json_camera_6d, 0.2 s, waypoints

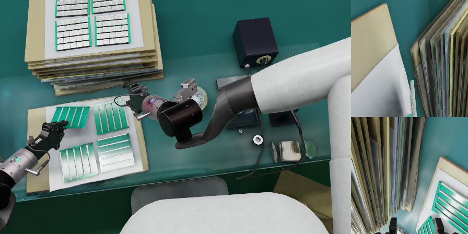R -137 -65 756, -57 -27 78, 19 88 44, 46. L -331 24 771, 34 -57 75, 7 -78 -62, 5. Camera 815, 0 -31 -95
{"right": {"position": [-0.137, -0.065, 0.756], "rotation": [0.797, -0.403, 0.450, 0.193, 0.876, 0.443], "gripper": 0.046}, "left": {"position": [-0.331, 0.024, 0.771], "rotation": [-0.940, -0.262, 0.221, 0.070, -0.778, -0.624], "gripper": 0.005}}

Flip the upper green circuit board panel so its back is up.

{"right": {"position": [-0.136, -0.066, 0.756], "rotation": [0.798, -0.403, 0.449, 0.192, 0.875, 0.444], "gripper": 0.046}, "left": {"position": [-0.329, 0.026, 0.776], "rotation": [-0.959, -0.101, 0.266, -0.085, -0.791, -0.606], "gripper": 0.000}}
